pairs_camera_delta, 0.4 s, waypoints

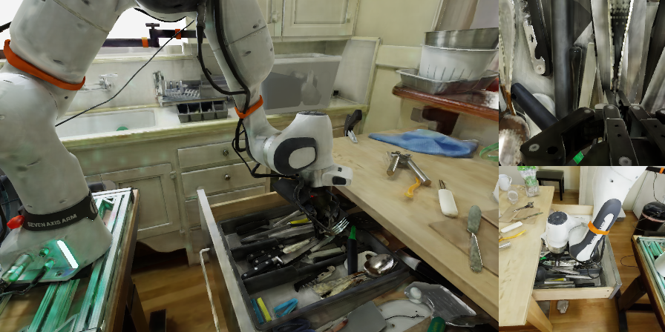R 198 192 728, 14 92 36, -36 -29 89, 7. Camera 371, -1 -89 -46

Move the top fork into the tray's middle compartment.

position x=-2 y=+4 z=+1 rotation rx=-0.3 ry=+0.0 rz=+0.2 grip=+14
